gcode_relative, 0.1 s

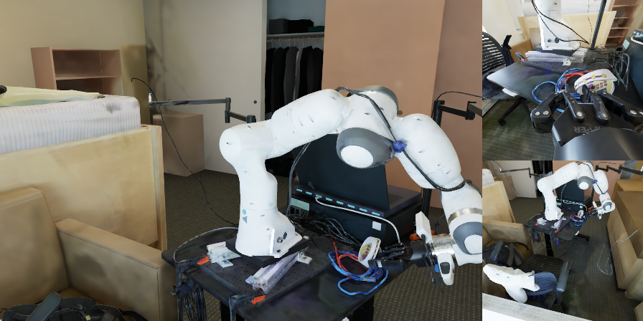R 265 221 53, -84 -41 -36, -43 90 -3, 38. Camera 755 -740 622, -72 64 -25, 66 75 0

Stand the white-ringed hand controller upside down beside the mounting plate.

G91 G1 X0.2 Y0.4 Z0.0 A-0.1 B0.2 C0.0 S37.8
